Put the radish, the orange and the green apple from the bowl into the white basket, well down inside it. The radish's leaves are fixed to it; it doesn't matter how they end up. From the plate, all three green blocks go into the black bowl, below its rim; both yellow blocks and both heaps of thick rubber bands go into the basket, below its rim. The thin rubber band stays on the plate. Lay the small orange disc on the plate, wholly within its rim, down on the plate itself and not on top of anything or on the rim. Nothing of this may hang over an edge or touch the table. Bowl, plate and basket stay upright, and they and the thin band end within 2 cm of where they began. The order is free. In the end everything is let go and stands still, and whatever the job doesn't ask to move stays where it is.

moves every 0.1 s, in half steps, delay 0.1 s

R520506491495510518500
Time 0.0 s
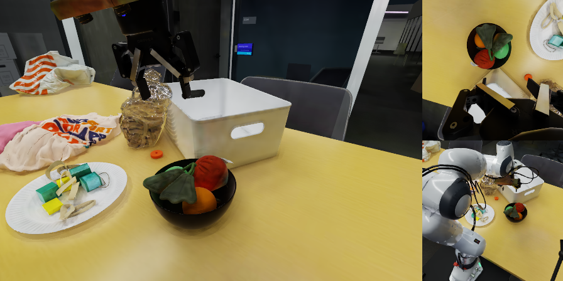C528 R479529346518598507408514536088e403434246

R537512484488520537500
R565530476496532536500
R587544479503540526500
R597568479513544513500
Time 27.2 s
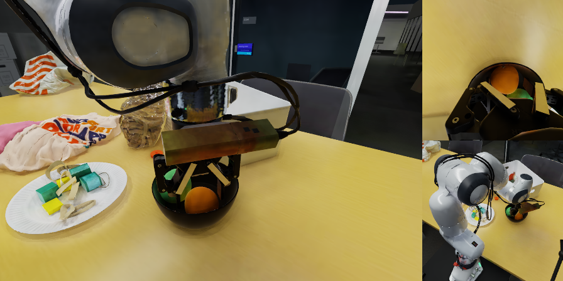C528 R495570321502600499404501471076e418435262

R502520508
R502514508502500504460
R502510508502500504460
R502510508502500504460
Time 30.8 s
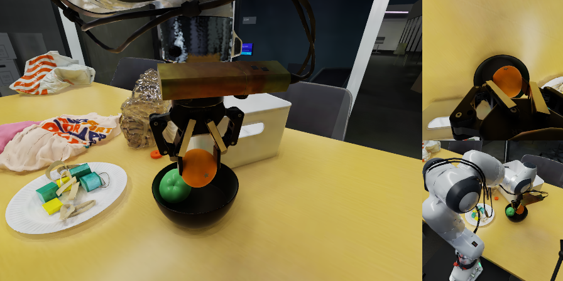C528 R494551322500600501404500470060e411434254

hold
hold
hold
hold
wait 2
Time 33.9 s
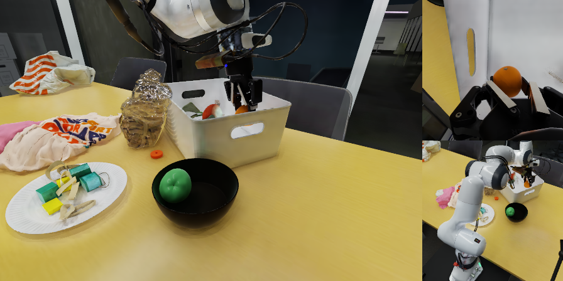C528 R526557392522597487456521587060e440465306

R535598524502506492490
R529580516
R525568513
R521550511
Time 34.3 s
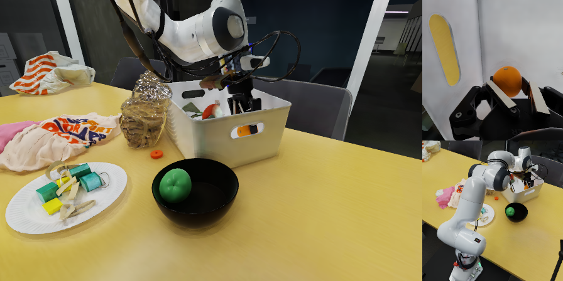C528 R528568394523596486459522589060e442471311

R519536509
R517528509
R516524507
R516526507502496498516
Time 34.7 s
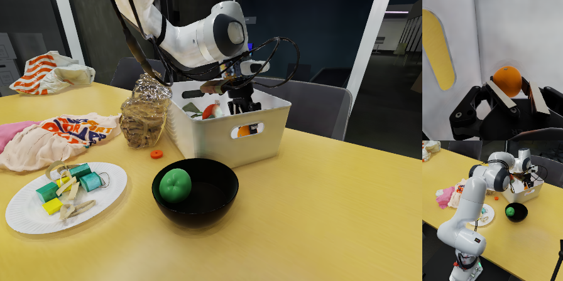C528 R528569394523596486460522589060e442472311

R516526507502496498516
R516526507502496498516
R516526507502496498510
R516528505
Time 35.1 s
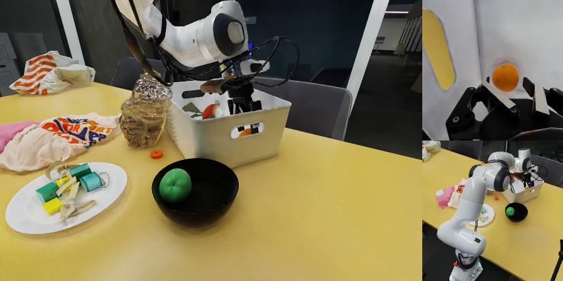C528 R529569394524596487460522589076e442473312

R514526505
R510520503
R506512504
R504506504
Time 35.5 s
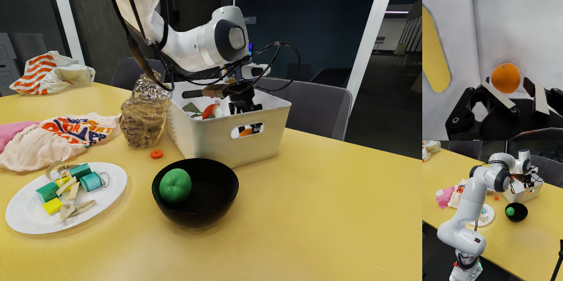C528 R530571395524596487460522589076e443474312

R504506504
R504506502
R504508502
R504508502
R504508502
R504508502
R504508502
R504508502
R504508502
R502506502
hold
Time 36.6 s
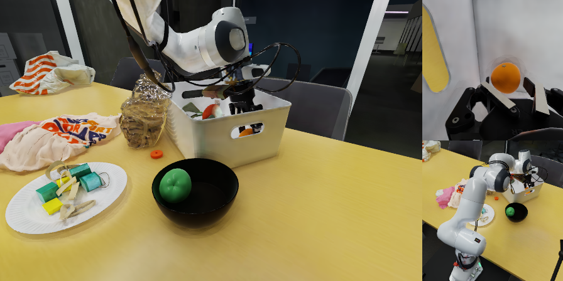C528 R530572395525596487459522588076e443474312

hold
hold
hold
R498468500
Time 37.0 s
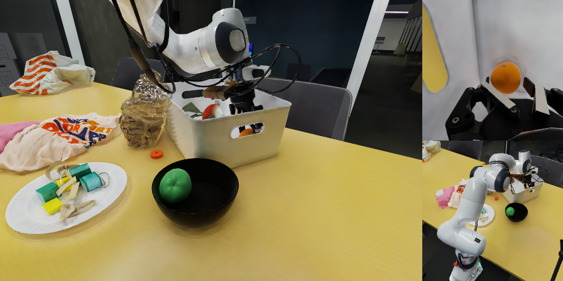C528 R531572395525596488458522588076e443475312

R498438500
R488412493500502502500
R471392480498504504500
R436386458503514512500
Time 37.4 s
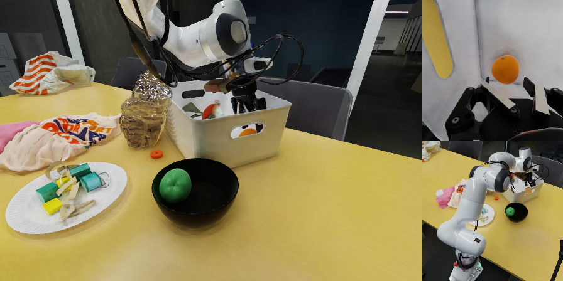C528 R532564397527596489459522588076e442472311

R406386439505522518500
R379394421509530522500
R362402406509534524500
R352408396511536525500
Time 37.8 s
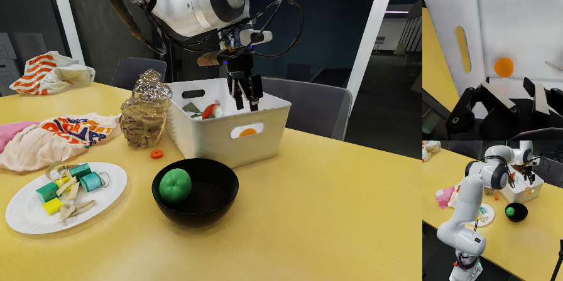C528 R523547392520598492466514593076e437461303

R346412390511536525500
R347418380511538525500
R349424372512540527500
R356436358509540522505
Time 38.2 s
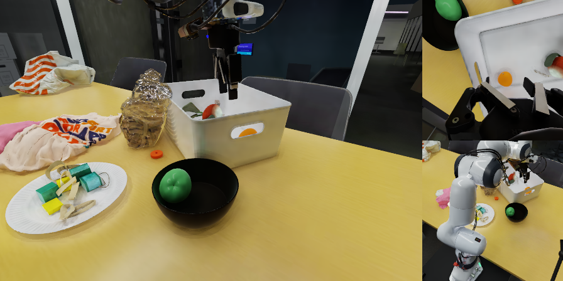C528 R505533380507600498482503598076e427446287

R365444347507540518505
R380462332505538512505
R392476324503536510500
R408498317500538506500
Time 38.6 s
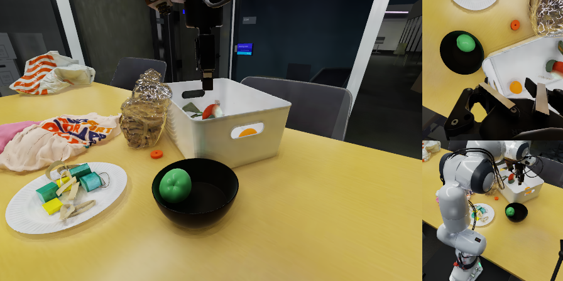C528 R494526363502600500496500600081e419438271

R421516314498540504500
R434554331498536500500
R444588355500532498500
R456624400500526498500
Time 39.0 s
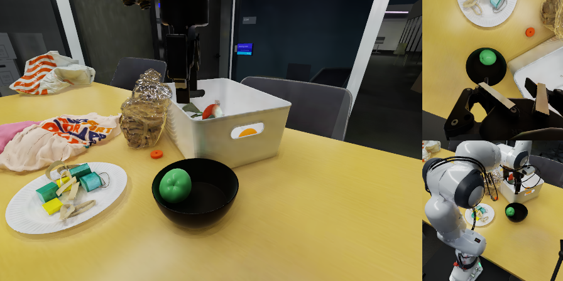C528 R487532339499600500514500599081e412434255

R464648436500522498500
R472640464498516496500
R477624477498512498500
R483582485498510498500
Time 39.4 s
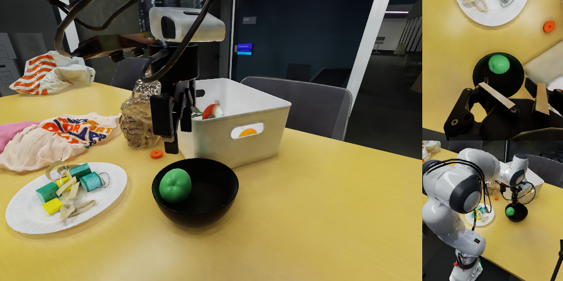C528 R484550335500600501520500598081e411434253

R485544487498508498500
R487518489498506498500
R485506489500506498500
R485504489500506498500
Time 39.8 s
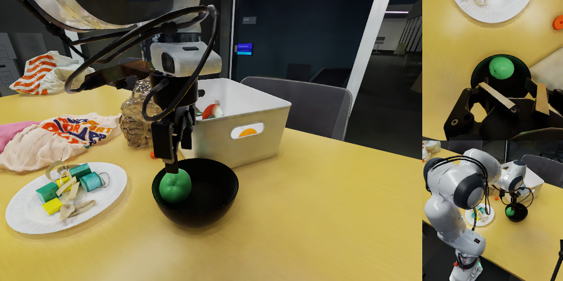C528 R485555334500600500520500598081e413434256

R485504489500506500500
R483504487498506500500
R483504487498506500500
R483528489498506500500
R481552491498506500500
R482576493498506500500
R482590493498506500500
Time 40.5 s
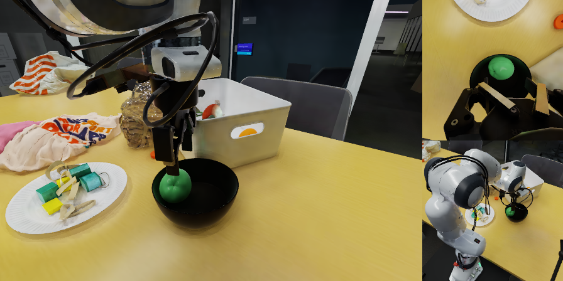C528 R485560334501600500521500598081e414435259

R480580493498506500500
R480566493
R478550493
R476540495
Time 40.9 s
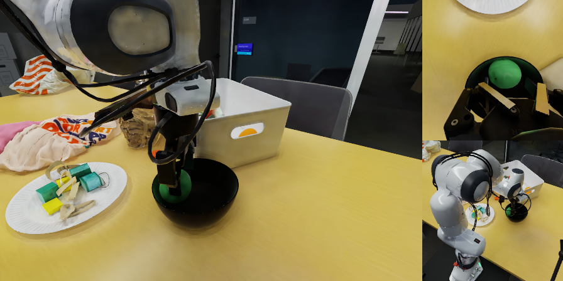C528 R485570334501600499521501598081e417436264

R476526495
R476516495
R476510495502504502460
R476506495502504502460
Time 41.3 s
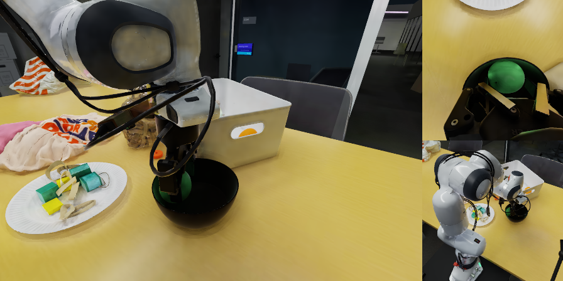C528 R485572334501600499522501598079e418436266

R478504495502504502460
R480502495500504502460
R480502495500502502460
R480502495500502502460
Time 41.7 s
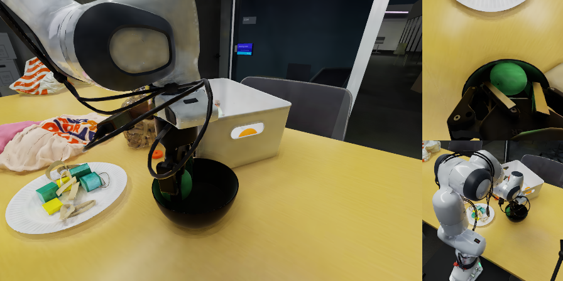C528 R485572334501600499522500598069e418436266

R480502495
R480502495
R480502495
R480502493
R481488491
R483472489
R485454489
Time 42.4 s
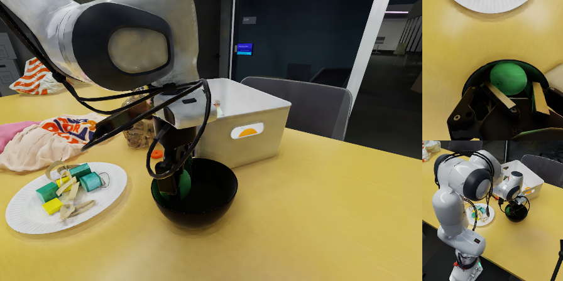C528 R484571334501600500522500598069e417436264

R487440487
R489416487
R491398486
R495392486
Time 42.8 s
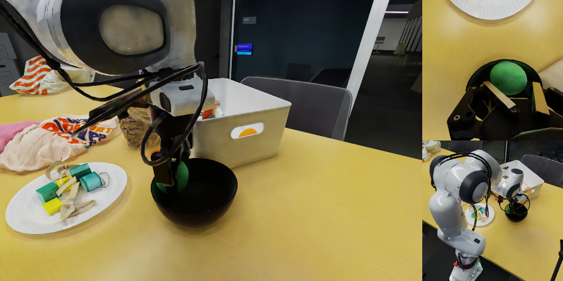C528 R483564334500600501522499598069e415435260

R499394486
R501424484
R503452482494502498490
R505476480494502498490
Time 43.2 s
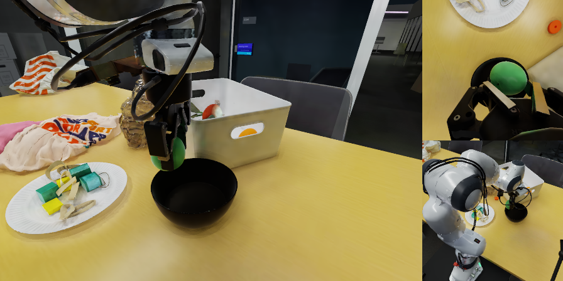C528 R482552335500600503522497598069e411434253

R505488482492502498490
R505490482492502498490
R505490482492502498490
R507490482492502498490
R507490484492504498490
R507490484492504498490
R507490484494502498490
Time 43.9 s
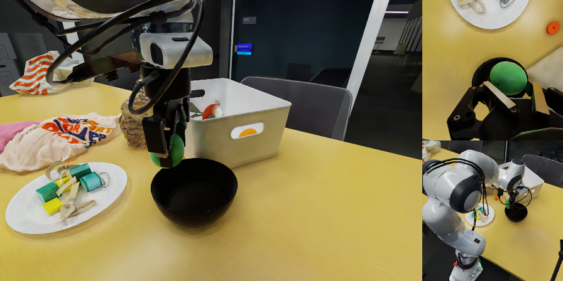C528 R482552335500600503522497597069e410434252

R507490484494502498490
R507490484494502498490
R507490484494502498490
R507490484494502498490
R507490484494502498490
R505490486494502498490
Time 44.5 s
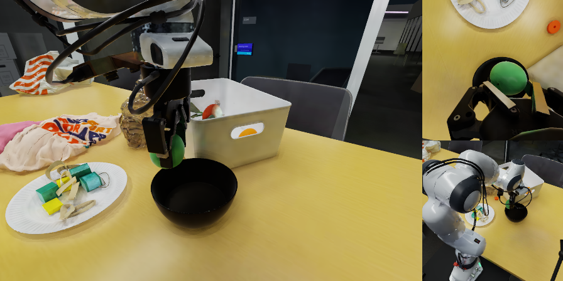C528 R482552333500600501523499597069e410434252

R504490492
R500492496
R500494498
R500496498
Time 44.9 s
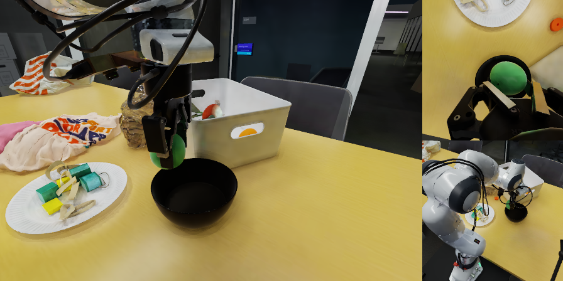C528 R482551333500600500523500597069e410434252

hold
hold
hold
hold
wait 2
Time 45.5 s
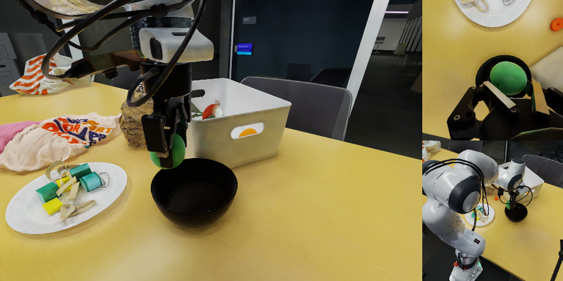C528 R482551333500600500523500597069e410434252

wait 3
R505468514500486500490
R509436526500472500490
R519402545500452500490
R523380559502436502490
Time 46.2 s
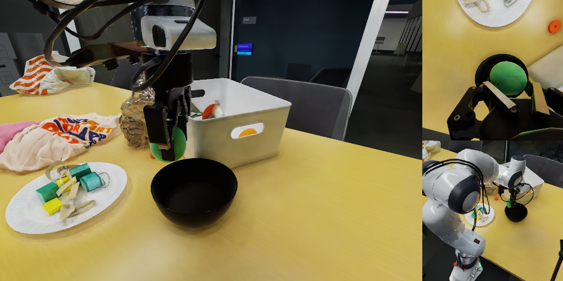C528 R484541336501600499511501599069e409434252

R528382575502430502490
R533394586500428502490
R542426608500430504490
R553456629498432504490
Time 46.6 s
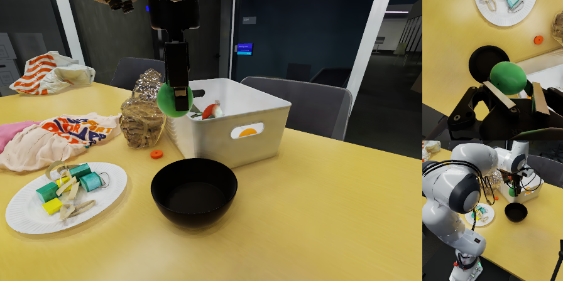C528 R487524344503600500482500598069e411434255

R560500649498436506490
R567534659498438506490
R569564658498438502490
R569580656500438496490
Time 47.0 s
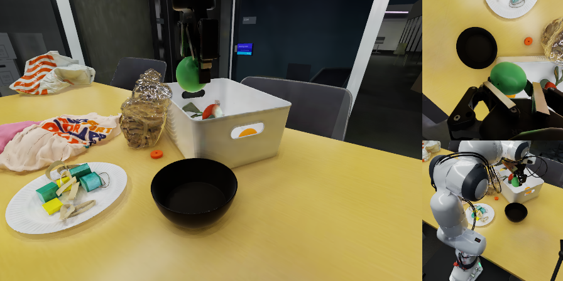C528 R495522362503600500454501589069e418437269

R569590654501440490490
R567596655507440484490
R562602649509442481490
R562606643509442481490
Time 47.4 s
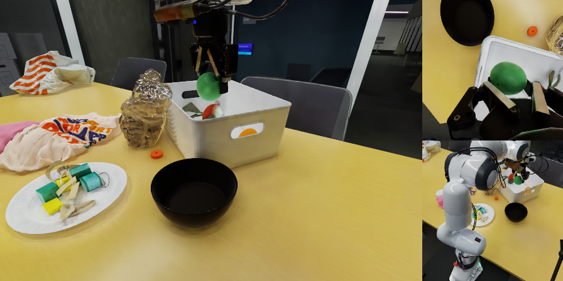C528 R503536383510599503429505570069e427445287

R562606637507444480490
R566608637507444478490
R566608635507444478490
R566610635507444478490
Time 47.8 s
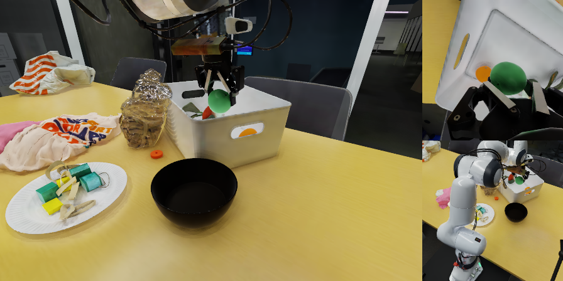C528 R509548398516598509416509553069e432453297

R559606615507454482490
R551602595507462484490
R540596566505474488490
R529590544504482492490
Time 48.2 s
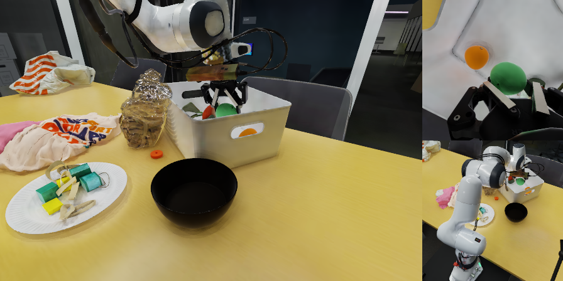C528 R515563411521597514409515538069e437464307

R522574531504488494490
R515562525504490496490
R513542521504490496490
R511528521504490496490
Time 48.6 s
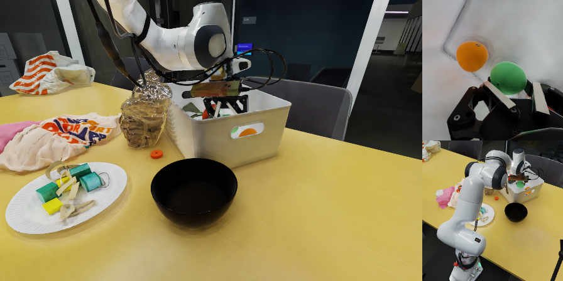C528 R516570412521597513408515537069e439468310

R511520519504490496490
R511516519504490496490
R511518517504490496516
R509520518504492496516
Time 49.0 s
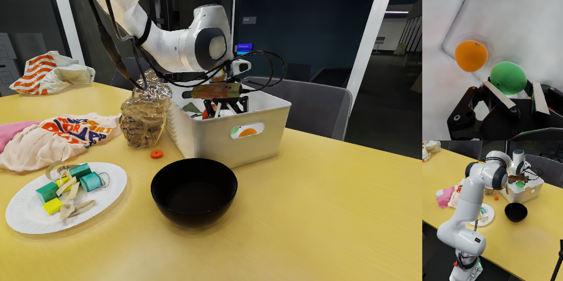C528 R516570412521597514408515537069e439468310

R509520516504492496516
R509520516504492496510
R509520516504492496500
R509520516504492496500
